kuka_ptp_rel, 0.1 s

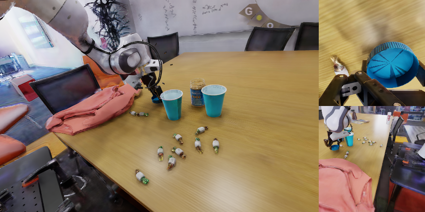R joints 25 56 -13 -88 8 154 25, 725 165 33, 22 -6 -97, 24 97 0, 71. Camera 281 -424 415, 52 69 -50, 73 -66 -17

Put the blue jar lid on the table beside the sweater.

PTP_REL {A1 0.25, A2 0.03, A3 0.08, A4 -0.95, A5 0.09, A6 0.94, A7 0.15}
GRIP(31.4)
